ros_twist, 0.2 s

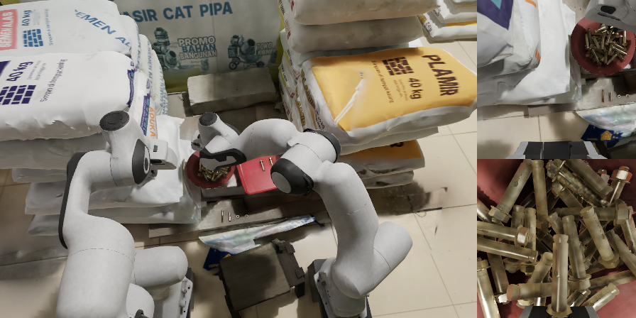R 529 131 162, 3 -2 -100, 32 95 -1, 14. L 302 322 473, 5 0 -100, -3 -100 0, 17. Camera -152 43 1302, 50 -1 -87, -5 -100 -2

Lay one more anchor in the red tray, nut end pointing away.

right_twist: {linear: {x: 0.000, y: 0.003, z: 0.001}, angular: {x: 0.00, y: 0.00, z: 0.01}}
right_gripper: {position: 0.008}
left_twist: {linear: {x: 0.000, y: 0.000, z: 0.000}, angular: {x: 0.00, y: 0.00, z: 0.00}}
left_gripper: {position: 0.018}
